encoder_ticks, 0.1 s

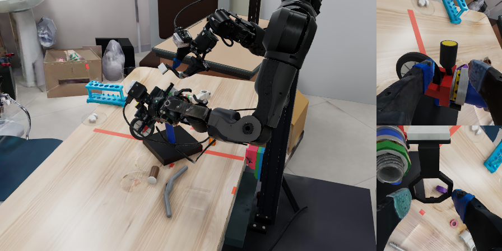R joints 28 26 -37 115 22 3 -80, 329 -41 246, 59 28 -76, 68 -68 28, 45. L joints -14 -32 21 85 -69 -10 32, 382 102 190, 69 -60 -41, -32 -76 56, 37. Camera -55 1004 776, 27 -79 -55, -95 -32 0
2362,2341,1630,3356,2301,2084,1141,45,1892,1680,2285,3010,1265,1939,2408,37

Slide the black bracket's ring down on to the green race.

2403,2284,1673,3314,2433,2073,1057,0,1892,1680,2285,3010,1265,1939,2408,38
